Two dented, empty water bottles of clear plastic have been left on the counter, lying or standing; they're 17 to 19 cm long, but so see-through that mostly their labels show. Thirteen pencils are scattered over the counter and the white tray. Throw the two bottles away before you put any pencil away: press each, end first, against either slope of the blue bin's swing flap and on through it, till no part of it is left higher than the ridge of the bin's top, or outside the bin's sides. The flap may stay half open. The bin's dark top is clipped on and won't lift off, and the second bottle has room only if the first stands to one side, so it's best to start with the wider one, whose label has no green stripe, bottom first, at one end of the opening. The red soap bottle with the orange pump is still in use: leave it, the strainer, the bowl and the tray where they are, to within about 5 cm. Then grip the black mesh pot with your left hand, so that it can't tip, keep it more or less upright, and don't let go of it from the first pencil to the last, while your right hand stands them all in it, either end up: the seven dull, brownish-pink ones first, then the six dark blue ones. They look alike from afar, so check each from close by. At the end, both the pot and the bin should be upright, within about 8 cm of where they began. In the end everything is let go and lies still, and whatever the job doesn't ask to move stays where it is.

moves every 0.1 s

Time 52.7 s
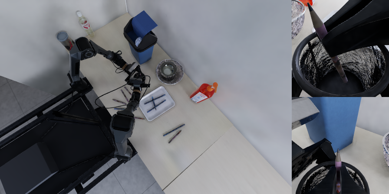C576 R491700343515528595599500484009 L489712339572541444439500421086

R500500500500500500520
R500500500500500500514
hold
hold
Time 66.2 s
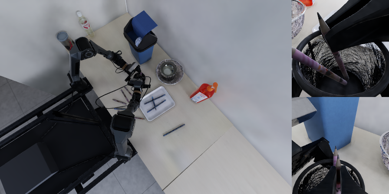C576 R492701341516527595599499484007 L489712339572541444439500421086

R497497504
R497495504
R497495504
R497495504
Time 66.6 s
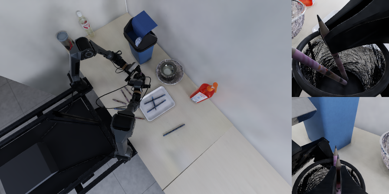C576 R492701342516526595599499484007 L489712339572541444439500421086

R497495504
R497495504
R497495503
R498496503
R499496503
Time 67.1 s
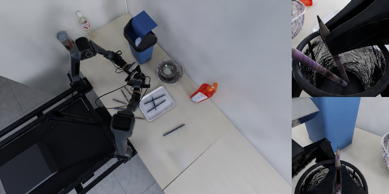C576 R491700342515526595599499484007 L489712339572541444439500421086

R500497502
R500498501
hold
hold
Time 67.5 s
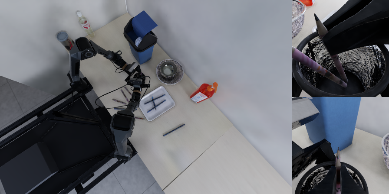C576 R491700342515526595599499484007 L489712339572541444439500421086

R500499500500500501520
R500499500500500500520
R500499500500500500514
hold
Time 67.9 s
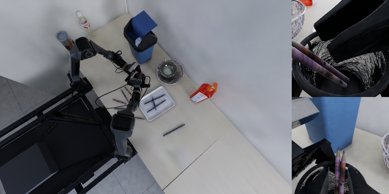C576 R491700342515526595599499484025 L489712339572541444439500421086

hold
hold
R498497494498499499500
R496495488495499497500
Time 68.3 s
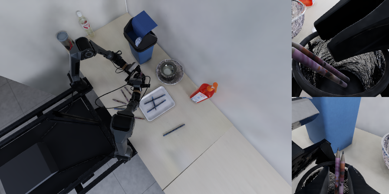C576 R491699342515527595599499485025 L489712339572541444439500421086

R488494477489496494500
R481498468484494491500
R474503464481491490500
R470508464480489489500
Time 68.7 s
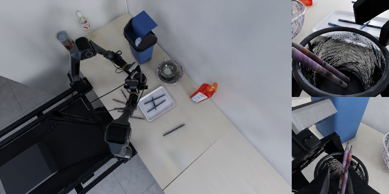C576 R485696333512539591599489492025 L489712339572541444439500421086

R468512466479487488500
R467514467479486488500
R467516469480485488500
R468517470480484488500
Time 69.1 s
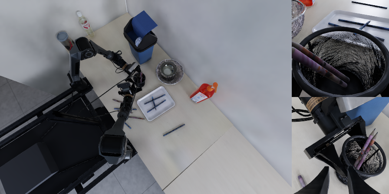C576 R474698324504557582597477511025 L489712339572541444439500421086

R469518472480484489500
R470517473480483489500
R472515476482483489500
R473512480483482489500
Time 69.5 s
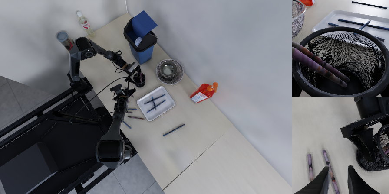C576 R464703316497573568589471534025 L489712339572541444439500421086

R474512482484482489500
R474512482483482490500
R475513483483483491500
R477515483483482491500
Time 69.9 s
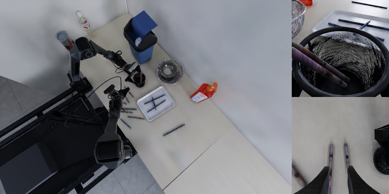C576 R455705311493584554577470556025 L489712339572541444439500421086

R479518484482482490500
R480519484481482490500
R481520484480483490500
R482519484481483491500
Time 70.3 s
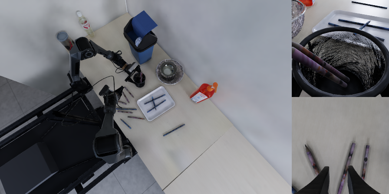C576 R448709307492593536562476575025 L489712339572541444439500421086

R489515488486488493500
R492515489487489493500
R493515491487489494500
R493515491487489494500
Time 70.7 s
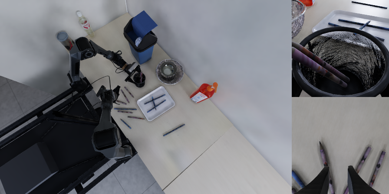C576 R444712305494597522550483585025 L489712339572541444439500421086

R495514491487490494500
R496514492488491495500
R497513493488491495500
R497513493488491495500
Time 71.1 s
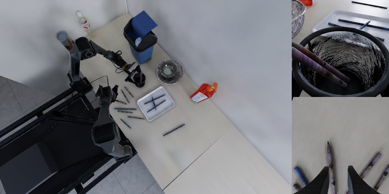C576 R442714304497599511541491591025 L489712339572541444439500421086

R498513493488492495500
R499513493489493495500
R501510493492495496500
R502508494494497498500
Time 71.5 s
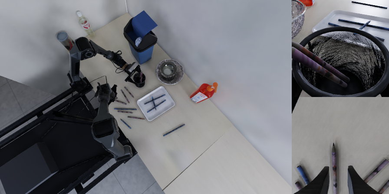C576 R441716303500600503535497594025 L489712339572541444439500421086

R503506496496498498500
R503505497497499498500
R503505496
R503506496
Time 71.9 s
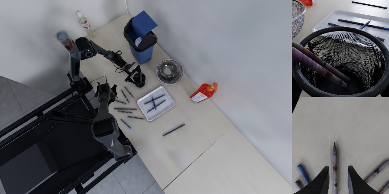C576 R441717303500600502534498594025 L489712339572541444439500421086

R502505497
R502503497
R501501498
hold
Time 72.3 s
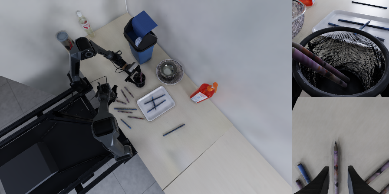C576 R441718303501600500534499594025 L489712339572541444439500421086

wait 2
R498511499
R497521498500499501500
R497528497
R497531498
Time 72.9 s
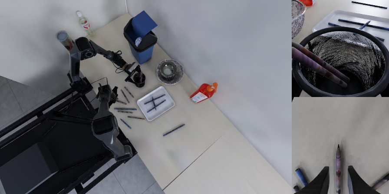C576 R441723301502600499533501594025 L489712339572541444439500421086

R497522500501499501489
R497514501501499501489
R498507501501500501494
R498504501
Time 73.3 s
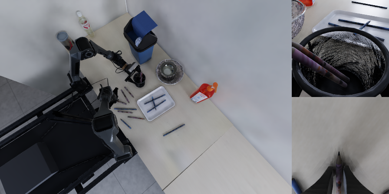C576 R441728301501600499533500594015 L489712339572541444439500421086

R498503500
R499502500
R499502500
R499502500
R499502500500500500485
R499502500500500500485
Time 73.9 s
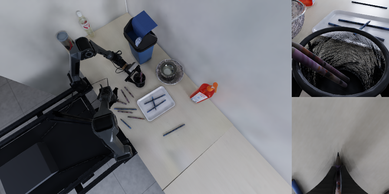C576 R441728301501600499533500594006 L489712339572541444439500421086

R500502500500500500494
R500502500500500500494
R500502500500500500494
R501497501503501500494
R502491501505502500494
R505480504511506501494
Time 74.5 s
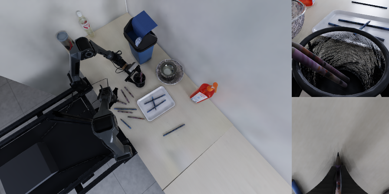C576 R441727301501600502534498594006 L489712339572541444439500421086

R509470507516509502494
R514461512520512502494
R518456517522514503494
R521456519522515504494
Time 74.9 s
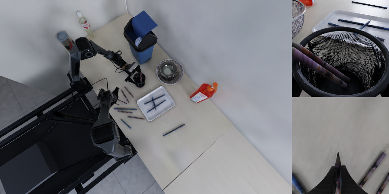C576 R444718304500598522544481588006 L489712339572541444439500421086

R524458520522516505494
R526460521522516506494
R527460521521516506494
R528460521521516507494
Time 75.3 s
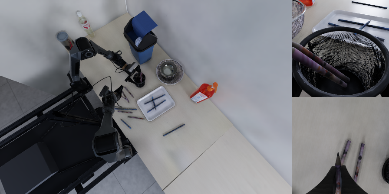C576 R452708310500591543559466573006 L489712339572541444439500421086

R528460522521517508494
R529461522521517509494
R530461522521516509494
R530461522521515510494
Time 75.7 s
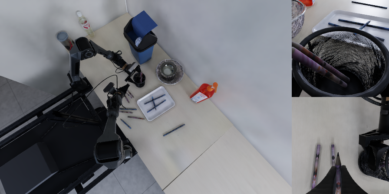C576 R460699316501580560574459553006 L489712339572541444439500421086

R531461523521515511494
R531461523521514512494
R532461524521514512494
R532462524521512513494
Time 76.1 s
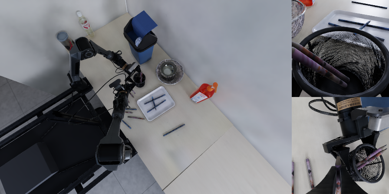C576 R470690324503566575586459532006 L489712339572541444439500421086

R531462524520512515494
R531463525520510517494
R531465525519508518494
R530468528518505519494
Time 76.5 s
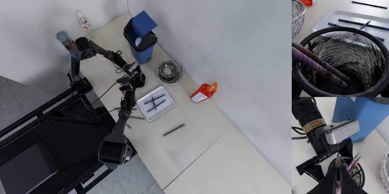C576 R480683331502550587595471514006 L489712339572541444439500421086

R529469529518504519494
R526475528516502520494
R523481527515501520494
R516495521511499516494
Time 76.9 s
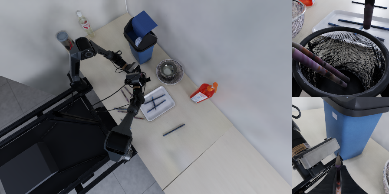C576 R487679339495536593599492509006 L489712339572541444439500421086

R511507515508498512494
R507519509505499506494
R506523506504501503494
R506516504503502500494
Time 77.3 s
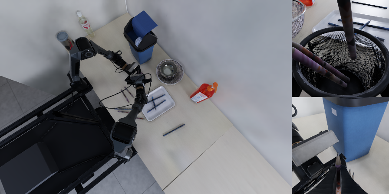C576 R488688342490531594599501510006 L489712339572541444439500421086

R506515502503502499494
R505513502
R504513502
R504510501
